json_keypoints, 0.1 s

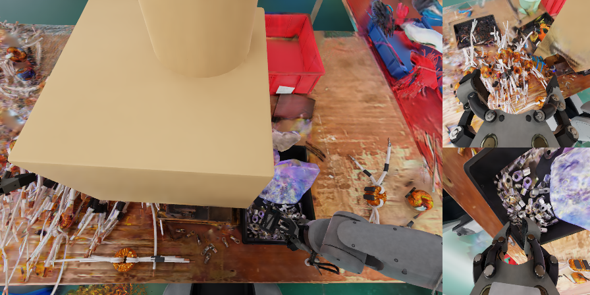R 238 -185 92, 12 22 -97, 87 -49 0, 21. L 351 447 393, 75 -31 -59, -37 -93 2, 121. Camera 197 24 802, 42 -1 -91, 0 -100 1
{"right": {"points": [222.8, -212.2, 208.0, 220.0, -175.5, 92.0, 255.5, -195.3, 92.0]}, "left": {"points": [261.3, 484.3, 463.1, 325.0, 381.6, 394.3, 376.8, 512.3, 390.9]}}

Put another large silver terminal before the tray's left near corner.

{"right": {"points": [237.9, -193.9, 208.8, 238.5, -157.3, 92.8, 271.5, -179.7, 92.8]}}
